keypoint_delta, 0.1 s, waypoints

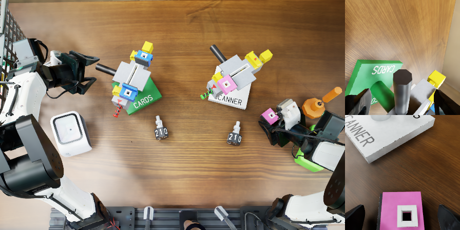R 303 887 274, -47 59 66, 81 0 58, 74. L -249 790 398, 56 66 51, 26 -71 65, 61. Camera 906, -1 95 30, 100 1 0

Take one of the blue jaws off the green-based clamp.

R506465487493496498499495506 L521519513503498499500504493
